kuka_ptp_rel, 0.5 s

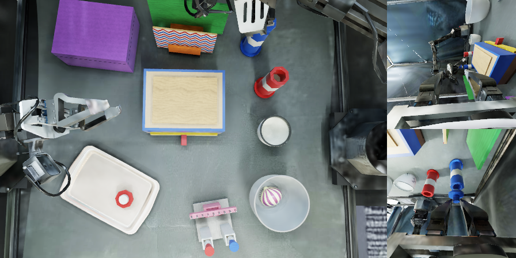R joints -35 27 -21 -15 107 -32, 275 -175 171, -4 -49 -87, 100 -7 -1, 17. L joints 21 -24 75 20 -53 79, 71 133 233, 9 -100 -1, 1 1 -100, 60. Camera -5 -1 700, 8 -3 -100, 0 -100 3

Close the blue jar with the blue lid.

R: PTP_REL {A1 0.00, A2 0.32, A3 -0.01, A4 -0.03, A5 -0.22, A6 0.08}
R: GRIP(0.0)
L: PTP_REL {A1 -0.07, A2 -0.02, A3 0.00, A4 -0.02, A5 -0.02, A6 0.02}
L: GRIP(60.7)
